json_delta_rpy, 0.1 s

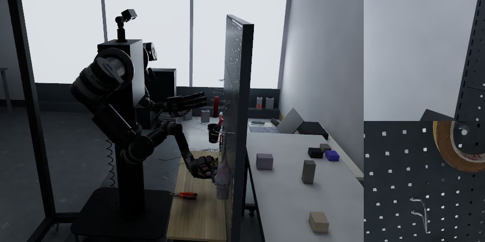R 524 -154 240, 81 -34 -48, 13 90 -42, 79, tips -40 87 159, 16 182 204, -13 194 170, -11 214 142. L 356 486 368, 79 1 -62, -62 -3 -79, 122, tips -34 -91 164, 69 -223 214, 65 -250 189, 61 -267 155. Camera 528 -1774 1075, -10 93 -34, 99 11 0

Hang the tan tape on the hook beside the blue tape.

{"right": {"position": {"x": 2.3, "y": -0.2, "z": -0.7}, "rotation": {"roll": -0.1, "pitch": -0.1, "yaw": 0.1}, "grip": 0.67}}
